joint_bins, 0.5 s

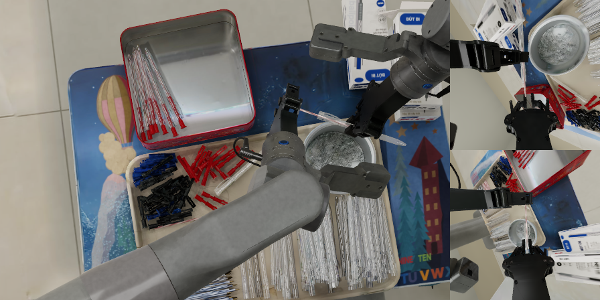R joints 36 39 -65 -70 14 38 63, 341 -161 116, -24 40 -89, 87 -32 -38, 9. L joints -20 7 74 -81 70 44 -49, 376 -58 120, 57 -12 -81, -72 40 -57, 12. Camera 158 52 1198, 15 -2 -99, -11 -99 0

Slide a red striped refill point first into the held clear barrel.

132 129 121 128 134 128 125 0 131 109 134 143 133 136 129 41
